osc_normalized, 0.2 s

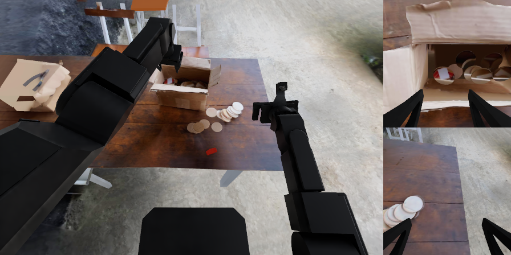R 609 -275 124, 83 -10 -55, -3 -99 13, 99. L 735 106 181, 14 -2 -99, -15 -99 0, 62. Base. Camera 218 23 641, 49 -1 -87, 0 -100 1

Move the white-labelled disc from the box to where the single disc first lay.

[0.000, 0.000, 0.000, 0.000, 0.000, 0.000, -0.98, 0.009, 0.009, -0.018, 0.000, -0.010, 0.006, -0.27, 0.000, 0.000, 0.000]
